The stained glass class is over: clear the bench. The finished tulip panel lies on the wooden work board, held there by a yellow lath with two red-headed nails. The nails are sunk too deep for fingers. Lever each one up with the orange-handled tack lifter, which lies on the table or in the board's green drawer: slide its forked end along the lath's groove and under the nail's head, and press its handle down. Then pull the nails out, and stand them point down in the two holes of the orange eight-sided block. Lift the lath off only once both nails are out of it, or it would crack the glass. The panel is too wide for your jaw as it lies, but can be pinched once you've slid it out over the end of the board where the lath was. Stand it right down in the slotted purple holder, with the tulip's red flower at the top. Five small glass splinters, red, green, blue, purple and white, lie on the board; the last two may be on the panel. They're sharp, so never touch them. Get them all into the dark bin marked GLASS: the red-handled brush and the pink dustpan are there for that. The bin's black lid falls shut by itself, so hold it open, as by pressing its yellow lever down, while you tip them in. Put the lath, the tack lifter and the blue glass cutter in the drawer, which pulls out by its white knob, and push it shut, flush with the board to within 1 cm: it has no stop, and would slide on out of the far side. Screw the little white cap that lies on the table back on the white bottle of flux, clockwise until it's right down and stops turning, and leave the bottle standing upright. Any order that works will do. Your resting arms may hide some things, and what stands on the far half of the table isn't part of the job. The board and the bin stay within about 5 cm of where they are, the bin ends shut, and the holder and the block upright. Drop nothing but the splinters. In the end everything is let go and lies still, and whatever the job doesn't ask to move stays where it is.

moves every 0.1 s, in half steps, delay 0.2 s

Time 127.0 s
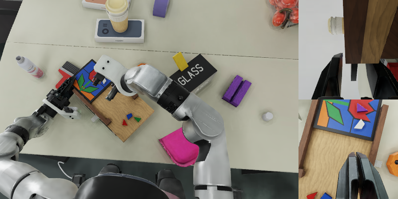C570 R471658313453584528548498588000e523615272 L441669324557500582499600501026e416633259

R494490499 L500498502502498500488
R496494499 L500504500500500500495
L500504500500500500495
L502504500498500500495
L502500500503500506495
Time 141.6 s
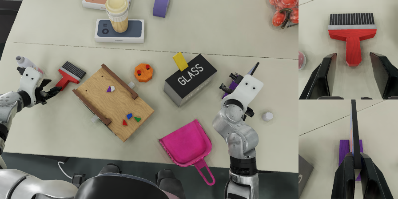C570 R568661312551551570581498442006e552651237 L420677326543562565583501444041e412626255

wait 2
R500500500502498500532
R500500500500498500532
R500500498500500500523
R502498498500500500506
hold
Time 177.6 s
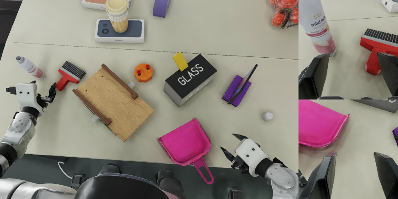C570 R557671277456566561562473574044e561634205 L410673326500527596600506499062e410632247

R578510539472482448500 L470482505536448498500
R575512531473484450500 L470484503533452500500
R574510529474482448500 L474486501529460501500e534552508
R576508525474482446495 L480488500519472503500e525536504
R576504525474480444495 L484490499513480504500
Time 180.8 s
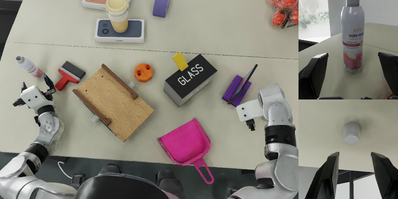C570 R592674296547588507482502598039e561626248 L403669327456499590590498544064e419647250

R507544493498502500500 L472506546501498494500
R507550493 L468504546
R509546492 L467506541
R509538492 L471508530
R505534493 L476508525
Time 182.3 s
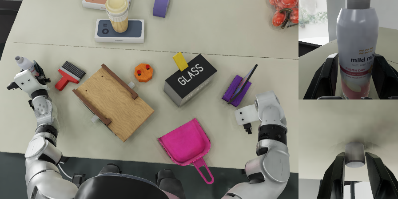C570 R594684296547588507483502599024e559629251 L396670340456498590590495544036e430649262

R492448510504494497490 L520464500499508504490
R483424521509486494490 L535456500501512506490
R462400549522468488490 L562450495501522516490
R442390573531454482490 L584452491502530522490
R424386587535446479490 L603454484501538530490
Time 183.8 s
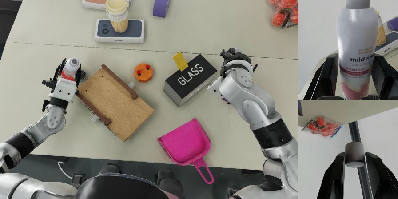C570 R551633327526549583410483539024e562618249 L444649330527490596584552482036e412631252

R358442511527436483490 L582500479504534532490
R360454499525436481490 L556500486504522522490
R360462489523436482490 L539498491505516515490
R364474478521434482490 L520494496503508508490
R366484469519434482490 L510490500
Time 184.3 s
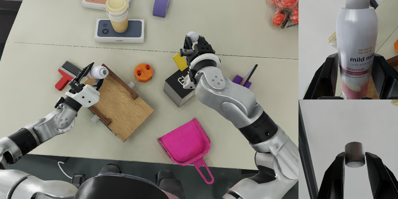C570 R517622329482530594402494483024e558616255 L463650325553499585561570463036e412629254

R373496460519434482490 L504488501
R376504453517434483490 L503486504
R388520445515434483490 L503486504
R396530440515434483490 L501486504
R414538442513440483490 L501488504
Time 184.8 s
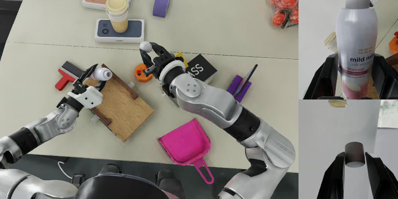C570 R489625320441527576423509437024e554617259 L464651324554500584559571461036e412629255

R428540448510446486490 L500492502
R451528464506462491490 L502496500
R467514477505474495490
R484500493506488499490
R491492497504494501490
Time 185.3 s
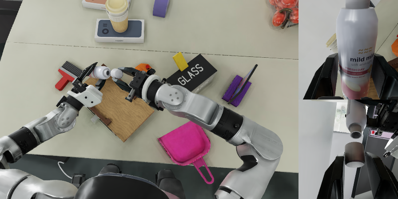C570 R476634309420531552452519414024e551619261 L464649325554499584559571463036e412629255

R496486501e500492500
R496486503
R496484503
R498484502503502506490
R498484500
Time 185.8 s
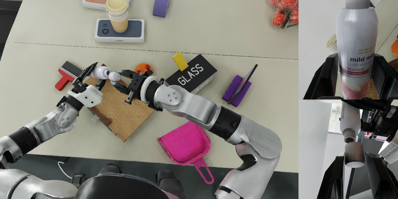C570 R474636309419532549456521413024e551619262 L465649325554498584560571463036e412629255

R498488500
R498496500
hold
hold
hold
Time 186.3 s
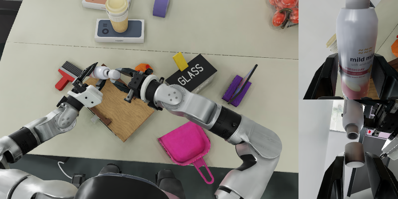C570 R474634309419530550454521413024e551619262 L464649325554498584560571463036e412629255

hold
R500500500500496502490
R500502500501496504490
R502502502501494504490
R505504503501496504490e506490497
R504502501e504488497
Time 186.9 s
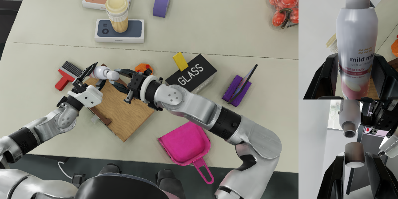C570 R474634309417528548456520413024e551619262 L464649325554498584560571463036e412629255

R502506500
R502506500
R502504500
R500504502
R498506502
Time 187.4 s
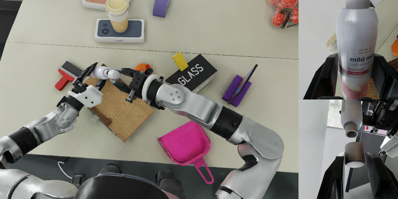C570 R474634309416527547457520412024e551618261 L464649325554498584560571463036e412629255

R497508505
R492508503
R493510505e493484507
R493510505e491482508
R495512507
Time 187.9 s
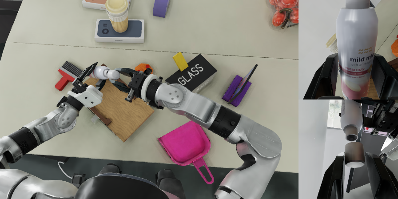C570 R474635309416527547457519412024e551619262 L464649325554498584560571463036e412629255

R495512507
R492508503
R492508501
R496506501e495486505
R498504500e496486503
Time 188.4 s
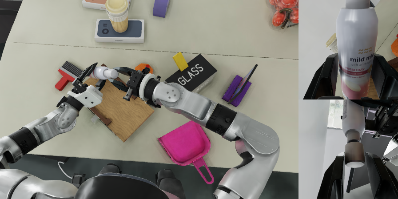C570 R472637311416527548456519412024e549617263 L464650325554499584559571463036e412629255

R498504498
hold
hold
hold
R496506503498498502490
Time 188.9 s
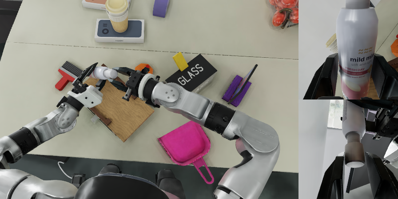C570 R472637311416527548456520412024e548616264 L464649325554499584559571463036e412629255

R493510507498496502490
R492512510499494504490
R492512510501494504490
R495506507e491494506
R499502504e494488503
R500500500500500500523 L502496500
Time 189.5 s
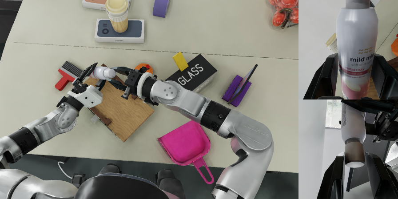C570 R470639313414525545458517411024e547617265 L464650325554499584559572463036e412629255

R500500500498500500523 L504496499
R500500500500500500518
R500496502 L496506501
R500496502 L496506501
L498504500
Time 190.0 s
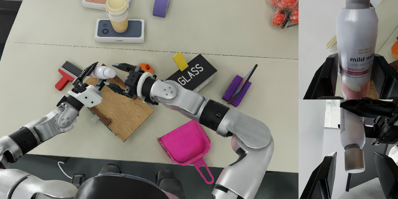C570 R470640313414525544459517410045e546616265 L465649325555498584560571463036e412629255

L496504501
R500498502501500496500
R500500502502498489500
R502504500506496477500
R504508501508494466500
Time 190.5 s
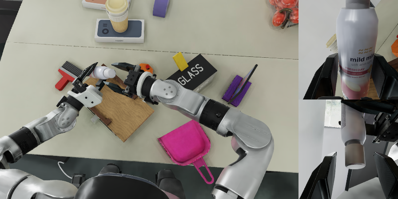C570 R470639313414526544460518410045e546615265 L464649325554498584559571463036e412629255

R504510501510492452500e475436507
R504512501510490443500e464426504
R509516504509492439500
R516524507509494439500
R516518509509494446500
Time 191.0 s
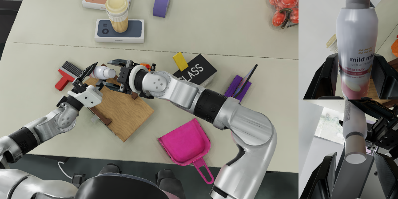C570 R469638312424550540479539411045e539602266 L464649325554498584559571463036e412629255

R518514511510496452500
R519510513508500466500e462460493
R516508511506502477500e470466491
R514508510500504490500
R514510510497504496500
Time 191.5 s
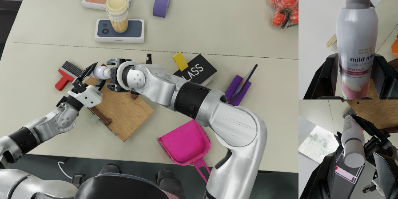C570 R470639312440568541498550413045e531593266 L464649325554498584559571463036e412629255

R512506508500504498460
R508502509500504498460
R508502509500504498469
R507502507500502498477
R507502505502502500477
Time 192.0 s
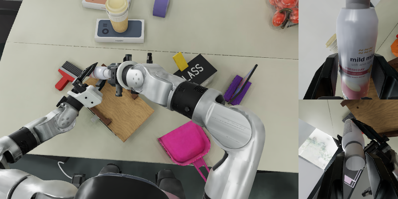C570 R470640313442570541499549413024e529591265 L464649325555499584559571462036e412629255

R507502505502502500477
R503506506498506500490
R501508508492512503490
R499510508482524511490
R499510508475532519490 L504496499
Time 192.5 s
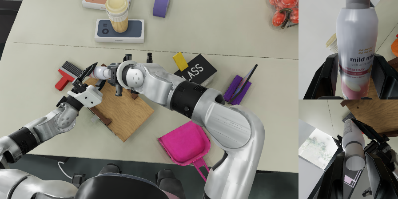C570 R470640313442570541498549413024e529591265 L464650325554499584559572463036e412629255

R499508506466546526490 L506494497
R501506504459554530490 L508494497
R502504502451560533490 L508494497
R502504500448564536490 L509494496
R502504500448564538490 L508494497
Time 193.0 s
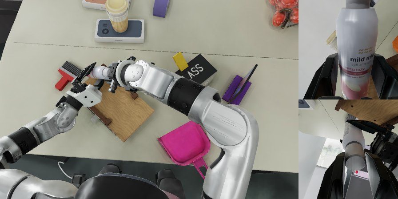C570 R469641314442570541466525409024e528594267 L463650325553500585559572463036e412629255

R500504500448564538490 L506494497
R500504500448564538490 L506494499
R500504500448564538490 L506494499
R498502498448564538490 L504494499
R496502499448564538490 L504494499
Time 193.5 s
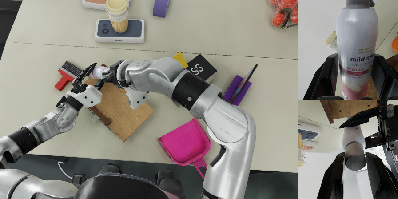C570 R469641314442570541427478435024e530598268 L463650325553500585559572463036e412629255

R496502499448564538490 L504494499
R496502499448564538490 L502496500
R496502499446564540490
R496500501446566540490
R496498501448566540490
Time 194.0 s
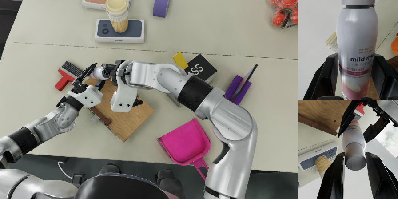C570 R469640315443571542420441489024e533603269 L464650325554499584559571463036e412629255

R498498500448566538490
R498498500448566540490
R498500500446566540490
R498500500446566540490
R498498500448566540490e489530506
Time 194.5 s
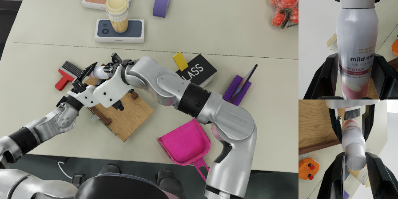C570 R469640315443571541452431554024e534607270 L464649325554499584560571463036e412629255

R500498502448566540490e487532506
R500494502448566540490
R500494502450566539490
R500494502450568539490
R500492502450566539490
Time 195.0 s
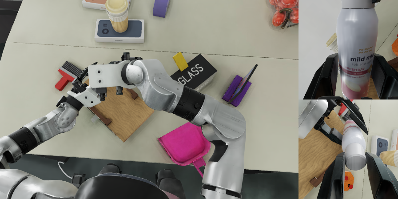C570 R470641315443572540499451587024e531612271 L464650325554499584559571463036e412629255

R502492502452562539490
R502492502459554534490
R502490502466546528490
R503492504477532518490
R503492504486520513490 L500504500
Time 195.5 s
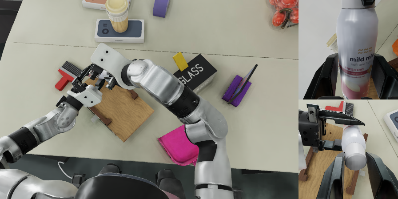C570 R470641315443572540549490587024e525619272 L464649325554499584560571463036e412629255

R503494504495510507490 L500506500
R503494504501506504490 L500506500
R501494504 L498506500
R498494502e508496501 L496504501
R499494504e508494501 L496506501
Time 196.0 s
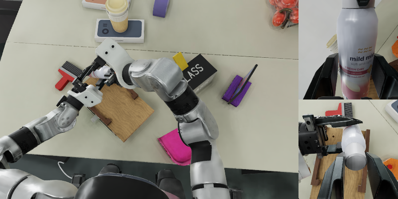C570 R471641315443572539559503581023e523621271 L465649325555498584560571463036e412629255

R498494502 L496504501
R498494502 L496504501
R498494502 L496504501
R498496502 L498504500
L498506500
